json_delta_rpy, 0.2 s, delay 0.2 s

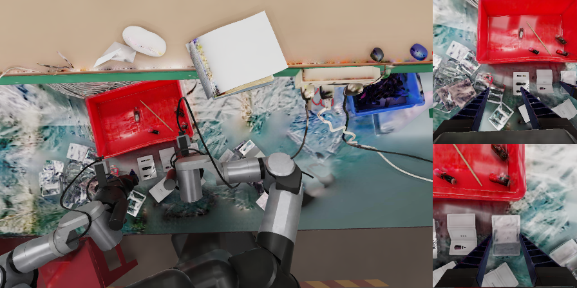R 352 -139 20, 34 -5 -94, -14 -99 0, 60. L 381 108 124, 50 -6 -87, -14 -99 -1, 73. Camera 279 -217 1071, 7 -3 -100, -39 -92 0

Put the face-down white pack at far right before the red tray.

{"right": {"position": {"x": 0.1, "y": -0.1, "z": -0.1}, "rotation": {"roll": 0.0, "pitch": 0.2, "yaw": 0.1}, "grip": 0.70}}
